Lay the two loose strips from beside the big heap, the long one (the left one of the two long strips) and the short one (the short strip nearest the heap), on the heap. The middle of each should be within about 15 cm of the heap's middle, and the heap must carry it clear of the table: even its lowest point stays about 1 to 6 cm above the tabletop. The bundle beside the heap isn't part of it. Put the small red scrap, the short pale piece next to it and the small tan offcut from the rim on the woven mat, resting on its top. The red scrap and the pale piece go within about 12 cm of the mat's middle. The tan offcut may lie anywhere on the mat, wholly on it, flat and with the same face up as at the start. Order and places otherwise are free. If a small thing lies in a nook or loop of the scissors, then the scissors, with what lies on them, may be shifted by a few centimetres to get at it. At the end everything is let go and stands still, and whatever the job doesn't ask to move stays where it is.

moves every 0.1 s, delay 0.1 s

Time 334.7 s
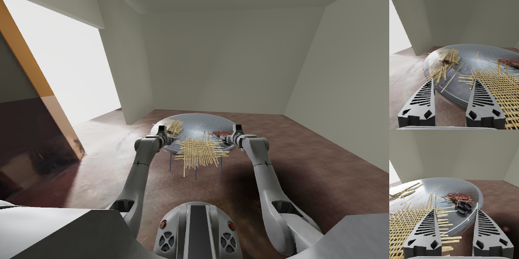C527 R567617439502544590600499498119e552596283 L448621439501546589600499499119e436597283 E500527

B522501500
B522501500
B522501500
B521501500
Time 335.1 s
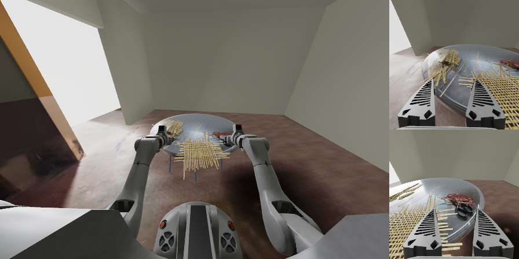C528 R569615439502544590600499498119e553595284 L450620440502546589600499499119e437595284 E500527

B521501500
B521501500
B522501500
B522501500
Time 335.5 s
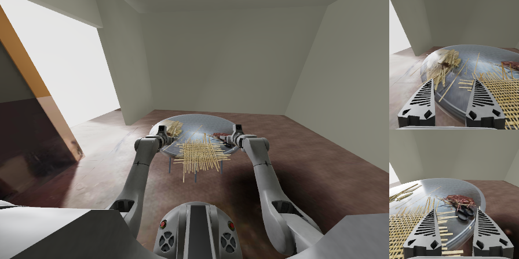C527 R569615438502544590600499498119e554594283 L451620439501546589600499499119e438595283 E500527

B522501500
B522501500
B522501500
B522501500
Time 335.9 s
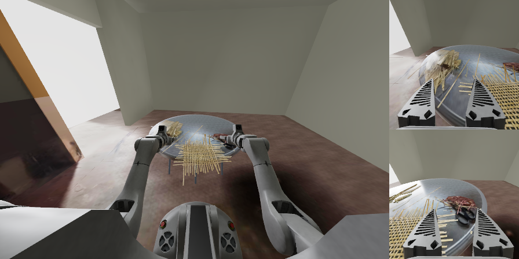C527 R568614440502544590600499498119e553593284 L449618440501546589600499499119e437593285 E500527

B522501500
B522501500
B522501500
B522501500
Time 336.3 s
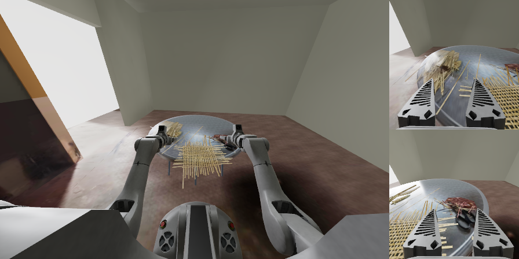C527 R567613438502544590600499498119e552593282 L448618438501546589600499499119e436593282 E500527

B522501500
B522501500
B522501500
B521501500
